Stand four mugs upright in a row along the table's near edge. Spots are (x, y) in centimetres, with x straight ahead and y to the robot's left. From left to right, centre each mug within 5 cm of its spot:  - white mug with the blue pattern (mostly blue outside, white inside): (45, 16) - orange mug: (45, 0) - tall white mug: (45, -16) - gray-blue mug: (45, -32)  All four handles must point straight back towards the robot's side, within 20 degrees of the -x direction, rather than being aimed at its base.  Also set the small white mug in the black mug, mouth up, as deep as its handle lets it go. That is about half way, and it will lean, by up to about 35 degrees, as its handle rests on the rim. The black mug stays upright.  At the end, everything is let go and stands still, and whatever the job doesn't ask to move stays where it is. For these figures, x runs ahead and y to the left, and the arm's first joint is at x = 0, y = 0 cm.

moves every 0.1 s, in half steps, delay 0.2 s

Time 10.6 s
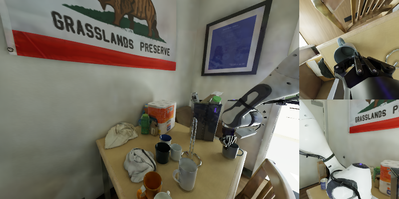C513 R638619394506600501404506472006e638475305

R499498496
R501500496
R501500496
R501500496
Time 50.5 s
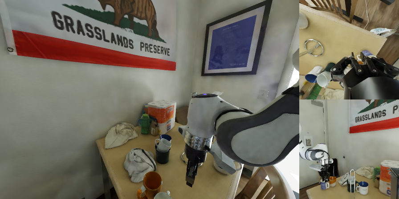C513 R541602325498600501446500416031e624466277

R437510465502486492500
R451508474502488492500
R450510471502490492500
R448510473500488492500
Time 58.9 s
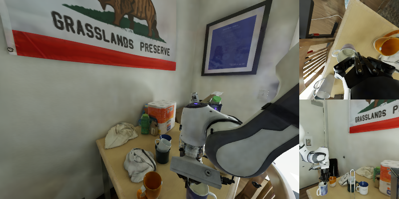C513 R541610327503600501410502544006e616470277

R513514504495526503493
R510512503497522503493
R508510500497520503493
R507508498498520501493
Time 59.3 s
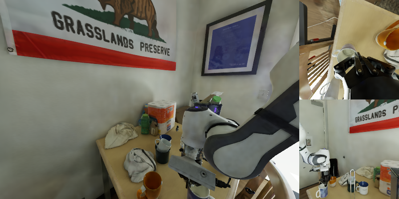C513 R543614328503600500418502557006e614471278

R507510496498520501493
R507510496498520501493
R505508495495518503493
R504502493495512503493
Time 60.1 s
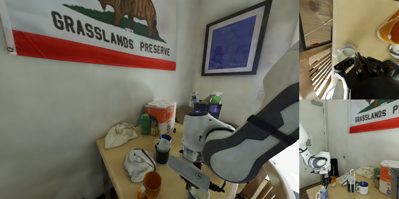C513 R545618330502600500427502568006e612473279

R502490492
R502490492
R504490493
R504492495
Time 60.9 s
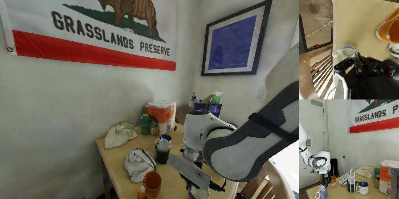C513 R545617329501600499428501570006e613472279

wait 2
R501514502499506498493
R503526505499514498493
R503530505499512498493
R501532504501510498493
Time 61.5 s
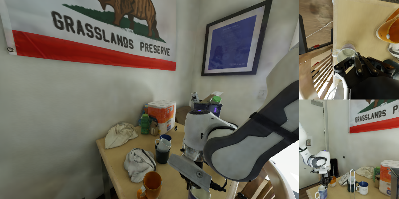C513 R545617329501600498429502570006e613472279

R498526506502506499525
R494520507502506499525
R492516506502504501524
R492516506502504501514
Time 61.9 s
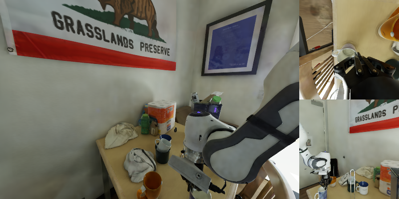C513 R546619328502600497431503572012e612472279

R492516506
R494516507
R495516505
R495514505
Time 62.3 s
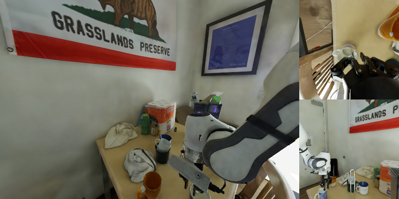C513 R546619329501600498432502573032e612473280

R495510503
R493504502
R493500502
R496498501
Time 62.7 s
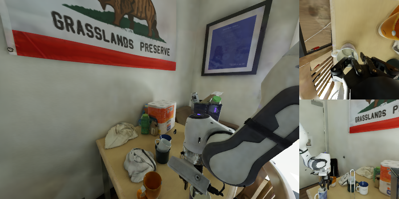C513 R546621329501600498433502574032e611473280

R498480499
R501462498
R501442498
R505426495
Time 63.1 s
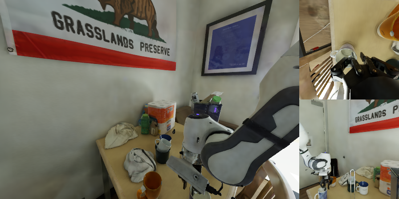C513 R545621330501600499433501574032e611473280

R479406488501504498500
R451392482502510499500
R429414486504514499500
R419440491504514499500
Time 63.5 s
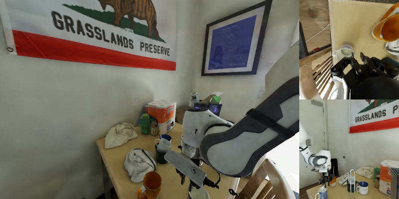C513 R541613329499600499434500575032e613471278

R423470501505516497500
R429494509505514495500
R436508513506514493500
R444514513506510493500
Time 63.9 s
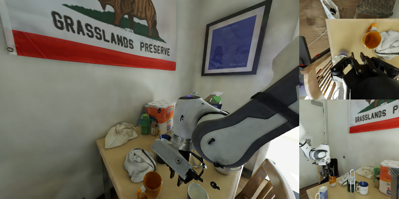C513 R527603327495600501440496580032e613471275

R461514514506508493500
R470510512504506493500
R478504512504504493500
R483500510502502492500
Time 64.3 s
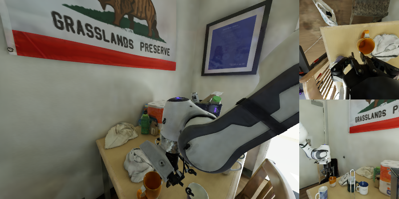C513 R517605327494600503445494584032e607475276

R487500509502500492500
R490500507502500492500
R491500508502500492500
R492500506502502494500
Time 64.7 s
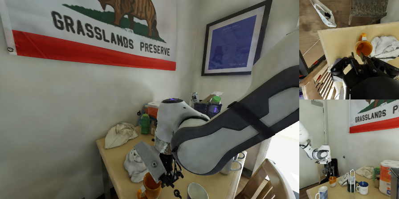C513 R512606327494600504447494584032e603477276

R492500506502500494500
R498498506502500494500
R505498505502500492500
R509498505502500492500
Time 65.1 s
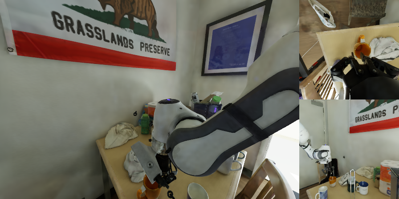C513 R510606327494600504447493585032e602479276

R511496505502500492500
R513496506502500492500
R512496508502498492500
R510496507
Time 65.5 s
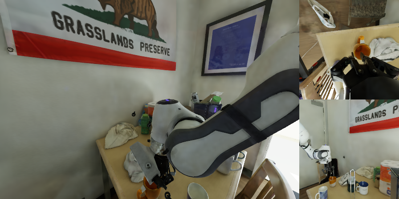C513 R509606327495600504448493585032e601479276

R507498504
R504500501
hold
hold
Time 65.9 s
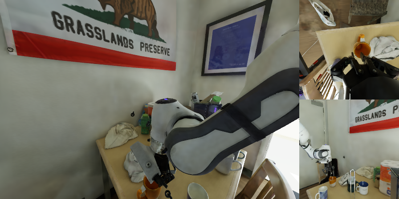C513 R510606328497600505447494585032e601479276

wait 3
R500530500
R500560500
R498586499
R494576500
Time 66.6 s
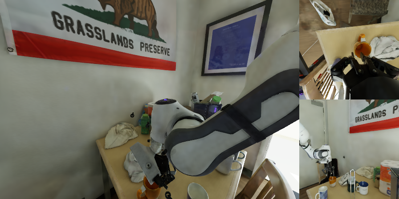C513 R511607327498600505447495585032e600480276

R489562501500502506500
R486546498498502508500
R482526497498502508500
R482514497498502508500
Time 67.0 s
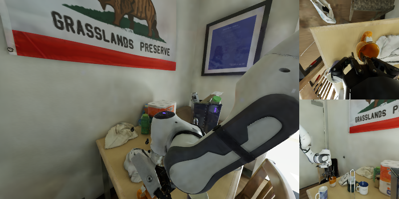C513 R513618328501600506447495584032e596484277

R482506497498500508495
R484502498497500510495
R485502496497502510490
R487502496498502508494
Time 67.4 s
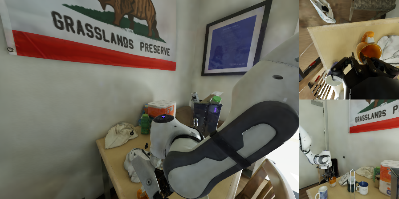C513 R512620328501600506447495584028e595485277

R490504497498500506475
R496504499499498504480
R500502500499498504483
R504502499498498501493
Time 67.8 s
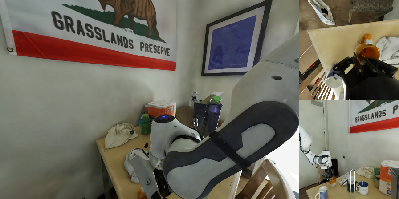C513 R510620328498600506448494585012e594486277

R505502497498498499493
R505502497500498500493
R505502497
R505502497
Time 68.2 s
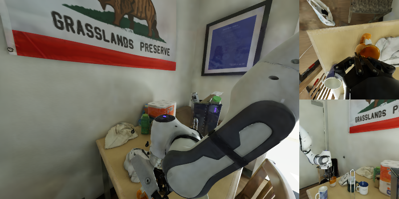C513 R510621328497600505448494585007e595486278

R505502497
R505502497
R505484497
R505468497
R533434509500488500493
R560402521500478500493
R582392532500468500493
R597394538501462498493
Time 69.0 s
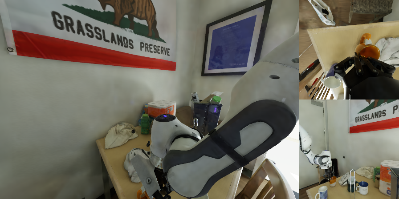C513 R511619328497600505444494583007e596484278

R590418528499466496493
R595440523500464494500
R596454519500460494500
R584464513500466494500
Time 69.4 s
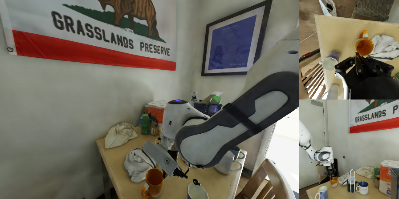C513 R520607335493600504431492572000e606476279

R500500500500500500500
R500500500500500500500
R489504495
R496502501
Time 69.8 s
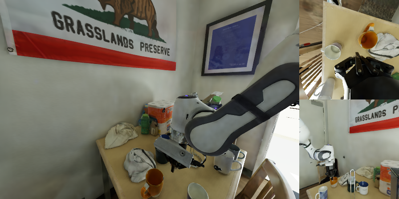C513 R528605338493600503423493564000e611473280

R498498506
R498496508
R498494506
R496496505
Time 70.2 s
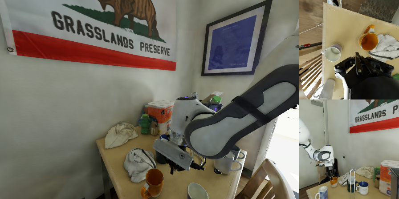C513 R528606337493600503423493563000e611473280

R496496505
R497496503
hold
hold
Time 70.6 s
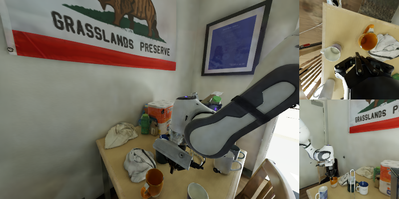C513 R527605338493600503423493564000e611473280

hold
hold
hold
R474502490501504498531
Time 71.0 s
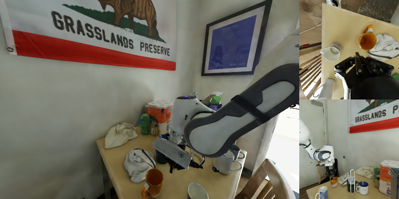C513 R527605338493600503423492564000e611473280

R445502480501508496531
R429502473501510496527
R429520471499516496518
R440538477500522494508
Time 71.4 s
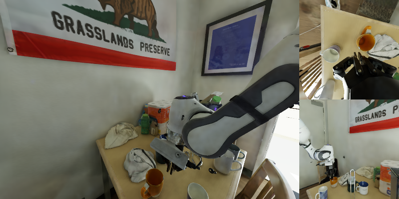C513 R524605337493600504425492566018e609474280

R464566488500520494500
R480586498502514494500
R491574504501508496500
R491558508
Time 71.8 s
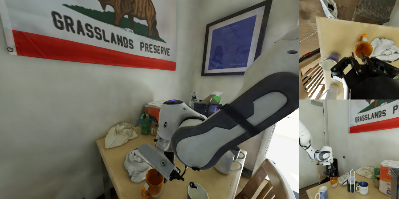C513 R516610333496600504431494573031e603479279

R490544507
R488524505
R487514502
R489506501
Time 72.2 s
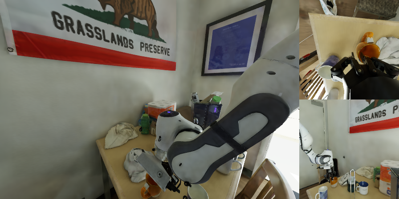C513 R516619333499600504433496574031e598484280

R489502501
R490500499501502504490
R490502499501502504490
R492502498501500504472
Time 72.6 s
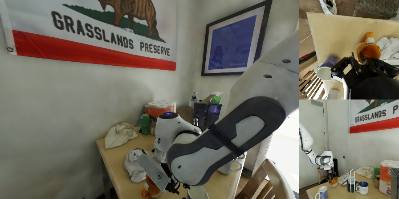C513 R516620333499600505433496574029e597485281

R494502498499500504480
R499502498499500502483
R502502499500498500492
R504502499500498500493
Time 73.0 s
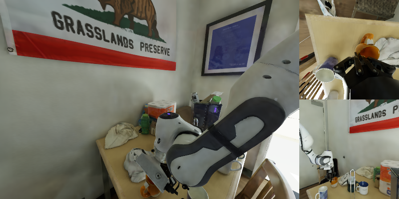C513 R514620333497600505434494575007e596485281

R504502499500498500493
R504502499500498500493
R504502499
R502502499
R502502499
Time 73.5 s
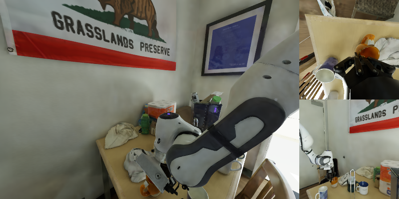C513 R514620333497600505434494575007e596485280

hold
R504484499
R504466499
R530432511500492500493
R559398521500484500493
R580388527498472499493
